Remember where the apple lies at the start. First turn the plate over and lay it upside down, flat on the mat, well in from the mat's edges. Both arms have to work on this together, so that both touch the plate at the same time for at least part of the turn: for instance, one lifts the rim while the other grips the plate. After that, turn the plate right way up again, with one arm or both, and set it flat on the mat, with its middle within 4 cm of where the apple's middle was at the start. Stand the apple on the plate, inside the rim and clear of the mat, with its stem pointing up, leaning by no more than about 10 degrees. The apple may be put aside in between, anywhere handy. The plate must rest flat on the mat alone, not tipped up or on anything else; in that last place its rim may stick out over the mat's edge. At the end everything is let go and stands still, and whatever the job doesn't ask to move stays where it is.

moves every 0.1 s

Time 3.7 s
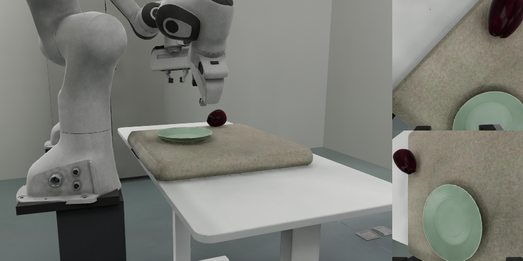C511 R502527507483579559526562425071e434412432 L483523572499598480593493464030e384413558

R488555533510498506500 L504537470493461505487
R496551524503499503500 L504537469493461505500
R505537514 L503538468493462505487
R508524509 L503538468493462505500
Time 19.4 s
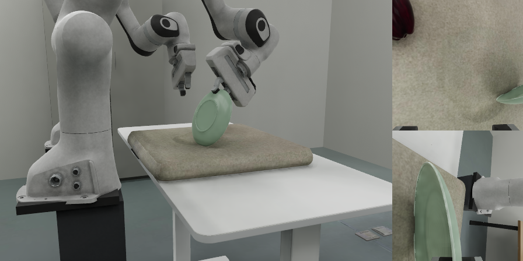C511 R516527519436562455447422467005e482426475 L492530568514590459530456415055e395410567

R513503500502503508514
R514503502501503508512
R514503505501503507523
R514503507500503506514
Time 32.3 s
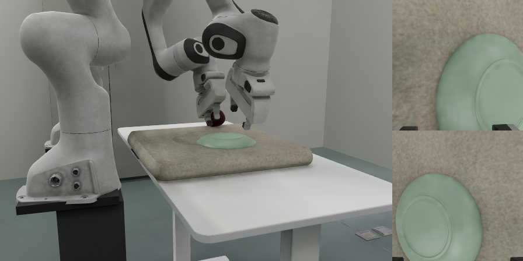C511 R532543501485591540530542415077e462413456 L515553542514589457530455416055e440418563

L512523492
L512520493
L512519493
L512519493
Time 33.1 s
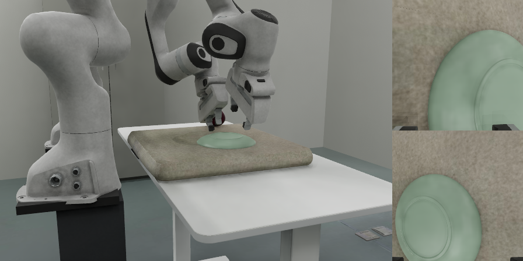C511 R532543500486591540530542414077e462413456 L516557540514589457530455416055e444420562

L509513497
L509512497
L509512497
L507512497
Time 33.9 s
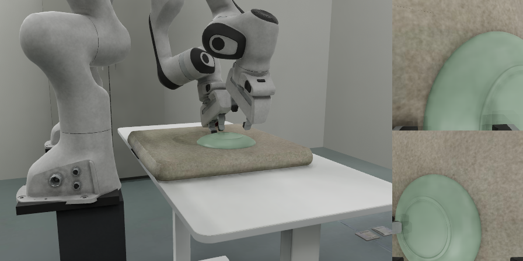C511 R532543500486591540530542414077e462413456 L519561539514590459530457415055e448423561

L500496502
L500496502
L499496502
L499496502
L499496502
L498496501
L498497501
L498497500
L498497500
L497498499
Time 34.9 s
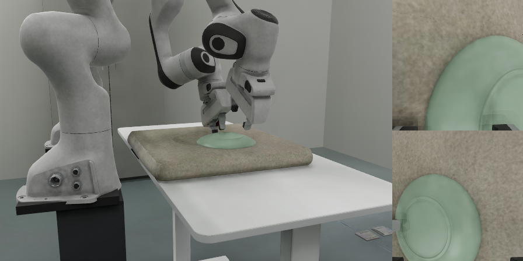C511 R532543500486591540530542414077e462413456 L519560539515590459530457415055e448423561

L497498499
L496499499
L497499499
R503503490503500501500 L499500496
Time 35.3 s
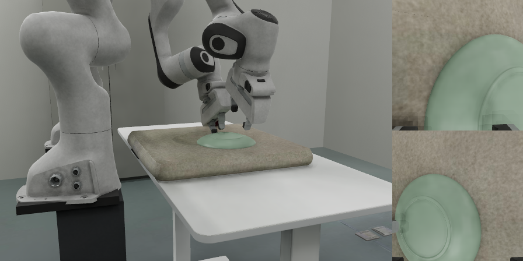C511 R532543500485591539530542414077e462413455 L519560539515590459530457415055e448422561

R506506481507500503500 L501500493
R510510469512500504500 L503500489
R513513461517499505500 L505500486
R515512461519499505500 L507500485
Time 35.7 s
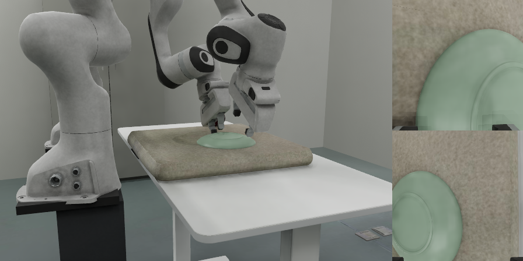C511 R533546491483588545528548417077e466414451 L518560537514590458529456415055e447422561

R518512462521500506500 L509500483
R521512464522500505500 L511501481
R521510471519499504500 L511502482
R520517474518499503500 L511503481
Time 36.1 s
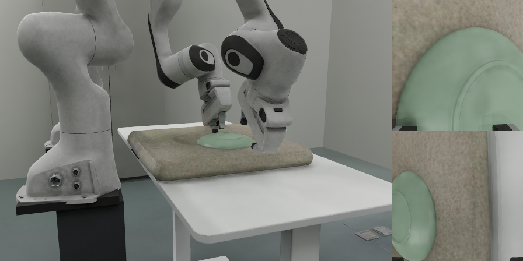C511 R536551479478579558523562425077e475418439 L519559534514590458528456415055e447422560

R519524477517499503500 L512505478
R516519485514499502500 L512505478
R514522493511499500500 L513505473
R512523499508499499500 L514506468
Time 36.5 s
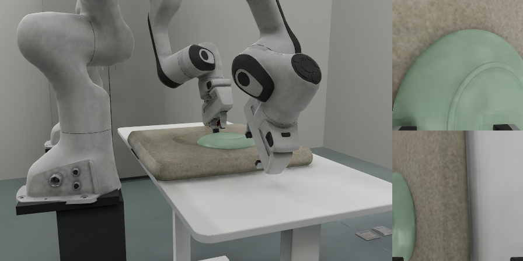C511 R538560474475572565520569431077e484426428 L520558532515590459529456415056e447422560

R511515501505499498500 L516507464
R511507501504499497500 L516508461
R512499500503499497500 L516511461
R512494499502498496500 L516513461
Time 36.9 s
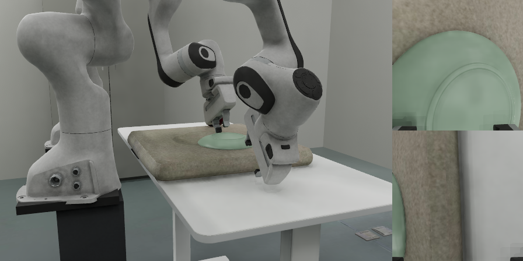C511 R538564475474570567519571433077e488430425 L522556527516589458529455415056e447422558

R500500500500500500500 L500500500500500500500
R500500500 L500500500
L497502511
L498501510
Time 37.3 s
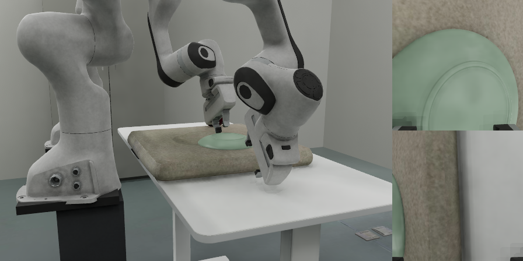C511 R538565475474570567519571433077e489430425 L522556527516589458529455415056e447422558

L499500506
L500500502
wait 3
L498497505
L497494511
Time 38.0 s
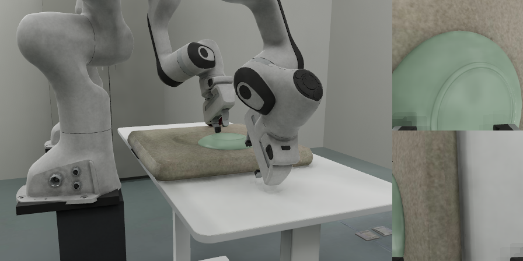C511 R538565475474570567519571433077e489430425 L521556529516590459529456415056e446422559

L494494523
L492494532500500501500
L492496530
L492500528
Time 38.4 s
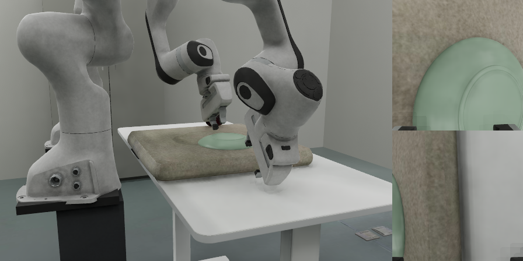C511 R538565475474570567519571433077e489430425 L519555536517590459530456416056e444420561

L493504523500502502500
L494506519
L496506515
L499508510
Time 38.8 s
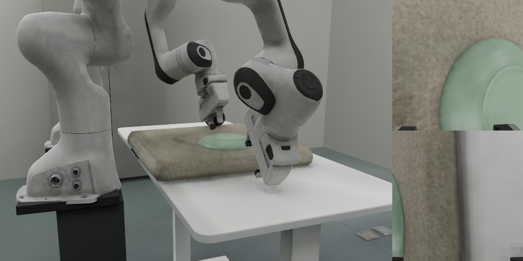C511 R538565475474570567519571433077e489430425 L517556541516590459530456416056e443420563

L500509505
L501511502
L502514501
L503515499
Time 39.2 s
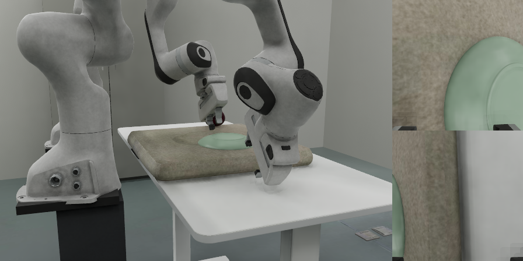C511 R538565475474570567519571433077e489430425 L517556542516590459529456415056e443420563

L504516498
L505515497
L506514496
L507512496
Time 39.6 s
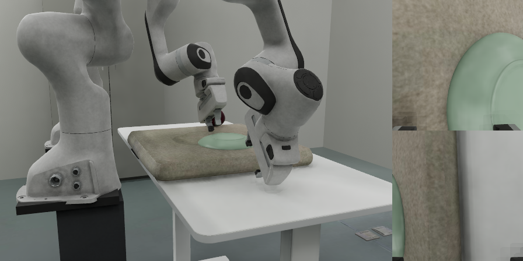C511 R538565475474570567519571433077e489430425 L516558542515590459529456415056e444420563

L508511496
L508511496
L508511497
L508511497
L508510497
L506508498
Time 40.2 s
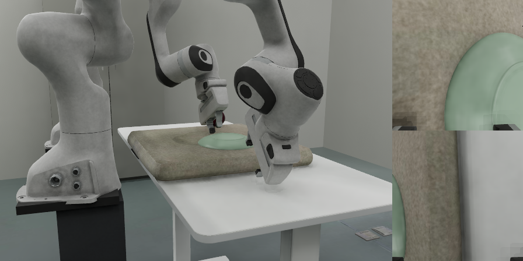C511 R538564475474570567519571433077e489430425 L517560541514590458529456415056e446421563

L504505499
L502502500
hold
L500498501
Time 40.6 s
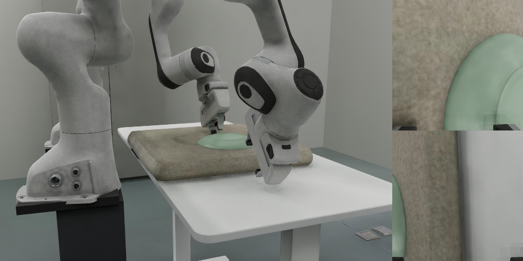C511 R538564475474570567519572433077e489430425 L518561540514590458529456415056e448423563

L499498501
L499498501
L499498501
L499498501
L499498501
L499498501
L499498501
L500498498
L501498495
L503498489
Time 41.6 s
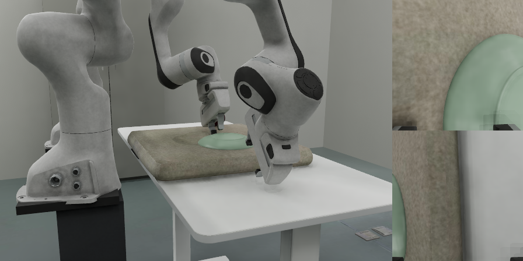C511 R538564475474570567519572433077e489430425 L518561540515590459529456415056e448423562

L505498483
L506499479
L507500476
L508501475500497502500
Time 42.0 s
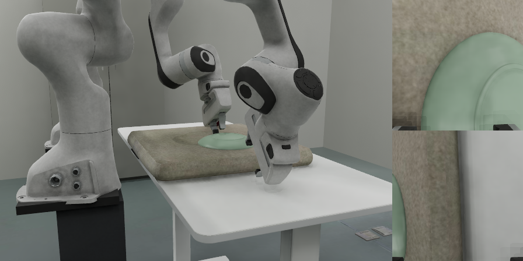C511 R538564475474570567519572433077e489430425 L520559535515590458527456414056e448423561

L508503475500497502500
L509505475500497503500
L509506476500497503500
L509506476500498503500
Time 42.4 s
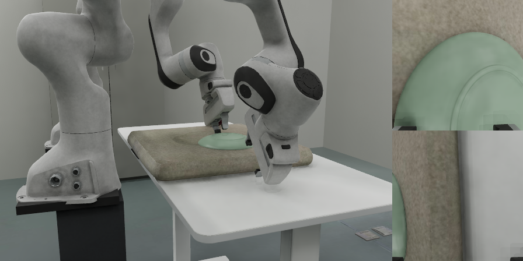C511 R538564475474570567519571433077e488430425 L521559531516590460528456415056e448423559

L510506471
L511507466
L511507462499500503500
L511508461499500503500
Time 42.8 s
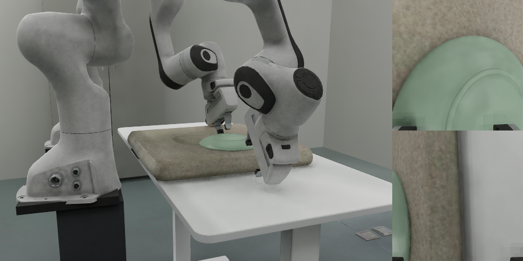C511 R538564475474570567519571433077e488430425 L524558527517590460529457415056e449424557

L510509460499500503500
L510509460498501503500
L510510460498501504500
L510511459498501504500
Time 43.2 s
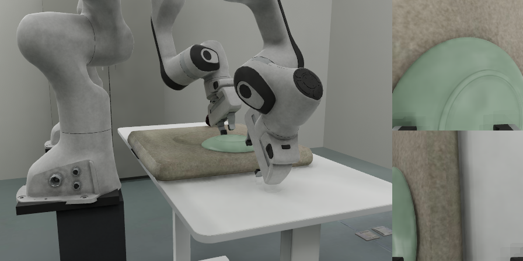C511 R538564475474570567519571433077e488430425 L526558522518590460528457414056e450425555

L509512460498500504500
L507512464498500504500
L506512466498500504500
L506512468499500504500
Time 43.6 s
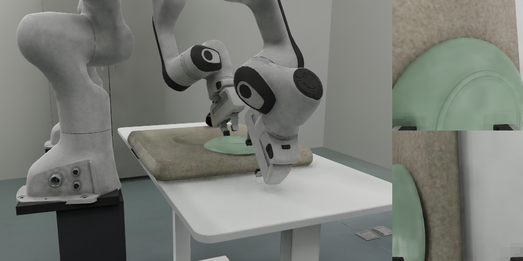C511 R538564475474570567519571433077e488430425 L528557517518590460529456415056e451426553

L505512468499500504500
L505512468499500504500
L505512468498501504500
L505512469498501504500
